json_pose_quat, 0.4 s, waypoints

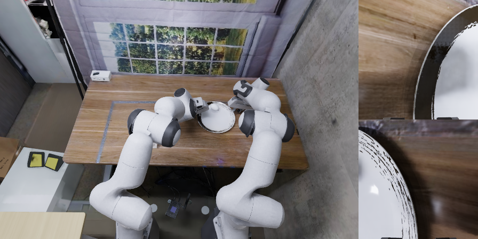R 676 -366 49, -7 37 -93, 13 -92 -37, 24. L 626 -90 51, 8 -40 -91, 15 -90 41, 23. Camera -187 32 1217, 56 -1 -83, 0 -100 1
{"right": {"position": [0.676, -0.366, 0.049], "rotation": [0.190, -0.979, -0.071, 0.020], "gripper": 0.024}, "left": {"position": [0.626, -0.090, 0.051], "rotation": [0.209, 0.974, 0.084, 0.022], "gripper": 0.023}}

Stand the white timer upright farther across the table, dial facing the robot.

{"right": {"position": [0.670, -0.365, 0.055], "rotation": [0.198, -0.976, -0.084, 0.023], "gripper": 0.026}, "left": {"position": [0.622, -0.086, 0.057], "rotation": [0.197, 0.977, 0.086, 0.014], "gripper": 0.026}}
